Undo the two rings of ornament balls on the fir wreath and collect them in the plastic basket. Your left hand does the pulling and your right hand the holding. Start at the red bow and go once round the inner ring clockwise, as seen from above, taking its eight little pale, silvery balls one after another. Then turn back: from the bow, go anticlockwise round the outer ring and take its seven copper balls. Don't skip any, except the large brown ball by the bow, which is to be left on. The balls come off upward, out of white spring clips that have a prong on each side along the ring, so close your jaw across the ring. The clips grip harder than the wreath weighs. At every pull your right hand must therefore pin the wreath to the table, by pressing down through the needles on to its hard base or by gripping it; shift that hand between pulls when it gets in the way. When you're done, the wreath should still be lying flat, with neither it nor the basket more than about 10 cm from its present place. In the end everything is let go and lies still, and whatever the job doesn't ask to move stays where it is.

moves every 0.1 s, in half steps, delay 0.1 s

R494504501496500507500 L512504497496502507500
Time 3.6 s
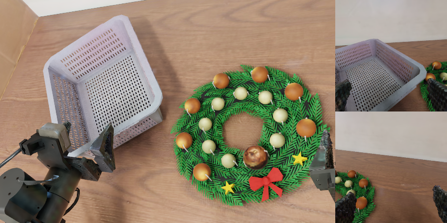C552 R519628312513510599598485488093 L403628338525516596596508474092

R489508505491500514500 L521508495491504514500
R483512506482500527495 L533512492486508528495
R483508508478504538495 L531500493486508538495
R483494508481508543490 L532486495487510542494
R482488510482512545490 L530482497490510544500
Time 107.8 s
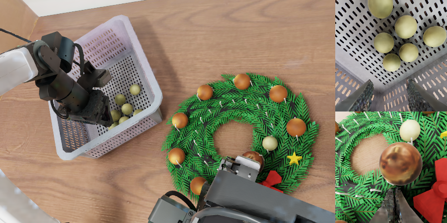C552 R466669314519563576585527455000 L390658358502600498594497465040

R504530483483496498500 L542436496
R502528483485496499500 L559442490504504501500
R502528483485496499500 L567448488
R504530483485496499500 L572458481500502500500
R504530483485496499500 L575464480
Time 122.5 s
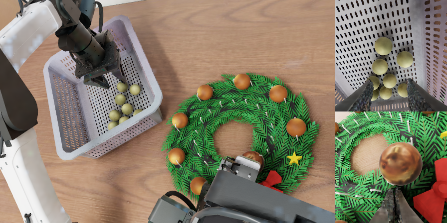C552 R466669314519563576585527455000 L402653381501600495600499508040

R504530483484496500500 L575418476516500496500
R502528483485496499500 L577430469514500497500
R502530483485496499500 L578436463512500497500
R504530483484496500500 L578448455508500498500
R504530483484496500500 L576458449506500499500
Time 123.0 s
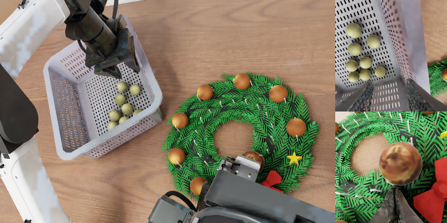C552 R466669314520563576585527455000 L418643377502600501600498503040

R504530483485496499500 L576466447
R502528483485496499500 L573470446504498499500
R504530483484496500500 L573472446506498499505
R504530483484496500500 L571474444506498499505
R504530483485496499500 L571478444506498499505
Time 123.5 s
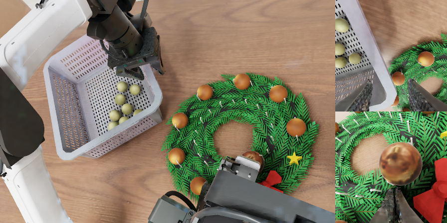C552 R466669314519563576585527455000 L432641369502600501600498499043

R504530483485496499500 L572480448506498499500
R504530483484496500500 L572484450508496498500
R506530482483496498500 L573486452507496496500
R504530483483496498500 L571488452507496496500
R502528483485496499500 L569490453508498498500
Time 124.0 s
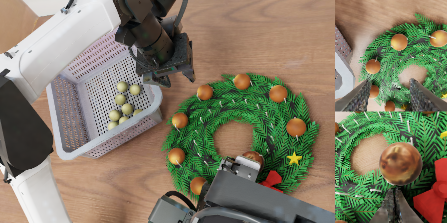C552 R466669314520563576585527455000 L448641359503600501600497495047

R502528483485496499500 L569496453508498498500
R504530483484496500500 L572500456506498499500
R502530483484496500500 L570506459506498501500
R504530483485496499500 L571512463506496501500
R502528483485496499500 L574516466506496501500
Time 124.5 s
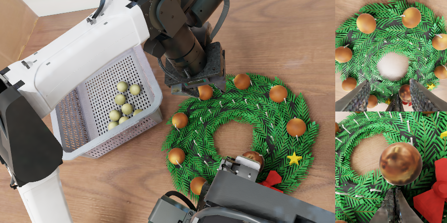C552 R466669314520563576585527455000 L463642349505600502600496491047

R504530483484496500500 L575516470508498500500
R504530483484496500500 L576518472508498500500
R502530483485496499500 L575520470508498500500
R504528483485496499500 L575524470508498500500
R504530483484496500500 L575526470510498500500
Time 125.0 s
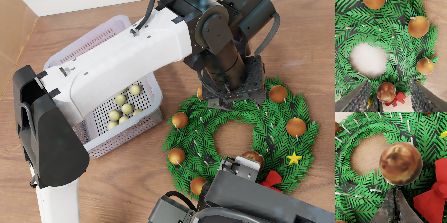C552 R466669314520563576585527455000 L480647340504600502599496487047

R504530483484496500500 L574530472510498500500
R502528483485496499500 L572534473510498498500
R502528483485496499500 L561540479508498498500
R502530483484496500500 L546542485508496500500
R504530483484496500500 L535538492508496500500
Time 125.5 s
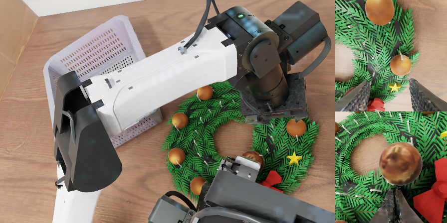C552 R466669314520563576585527455000 L492655334505600503599495485047

R502528483485496499500 L524534498508496500500
R502530483485496499500 L517526504508496500500
R504530483484496500500 L509524504506496501500
R504530483484496500500 L505522503506496501500
R502530483485496499500 L502520501507498503500
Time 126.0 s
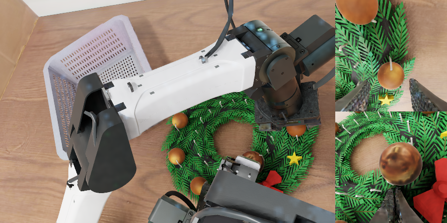C552 R466669314520563576585527455000 L496661334507600504599494485047

R502528483485496499500 L496524499505498505500
R504530483484496500500 L493530497503498505500
R504530483484496500500 L493534496504498507500
R502528483485496499500 L491534496502498508500
R504530483485496499500 L490530494502498508500
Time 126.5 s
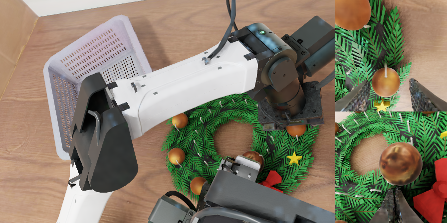C552 R466669314520563576585527455000 L498663335508600505599493485047

R504528483485496499500 L491522496503498505500
R504530483484496500500 L491518496503498505500
R504530483484496500500 L490516494503498505500
R504530483484496500500 L491514496503498505500
R504530483484496500500 L491514496503498505500
